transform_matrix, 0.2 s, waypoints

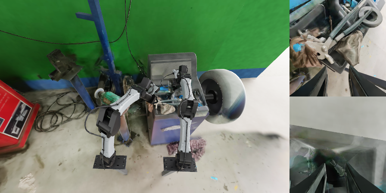R 636 -280 931, 60 -6 -80, 23 -94 24, 32. L 394 -65 972, 24 -58 -78, -68 -67 29, 35. Camera -120 -1 1676, 62 1 -79, 3 -100 0
right matrix: 0.766 0.226 0.602 0.636 0.327 -0.943 -0.061 -0.280 0.554 0.243 -0.796 0.931; gripper: 0.032
left matrix: 0.695 -0.679 0.237 0.394 -0.462 -0.673 -0.577 -0.065 0.551 0.292 -0.782 0.972; gripper: 0.035

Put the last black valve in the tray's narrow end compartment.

right matrix: 0.791 0.231 0.566 0.635 0.330 -0.941 -0.077 -0.276 0.515 0.248 -0.821 0.904
left matrix: 0.750 -0.591 0.297 0.374 -0.356 -0.739 -0.571 -0.027 0.557 0.323 -0.765 0.996
